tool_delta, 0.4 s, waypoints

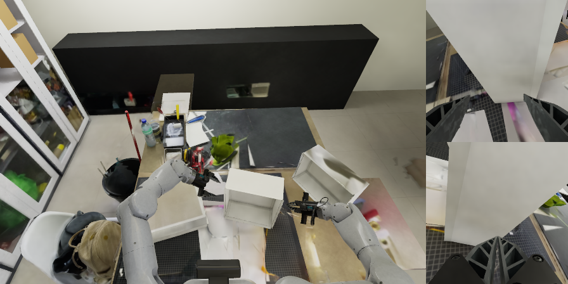R 333 1020 510, -71 54 45, 22 -44 87, 0. L -11 1012 602, 78 62 -4, -23 23 -95, 70. Camera 1174, -2 74 68, 100 3 0

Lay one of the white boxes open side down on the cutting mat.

R502503500500501499500 L500500500500500500499
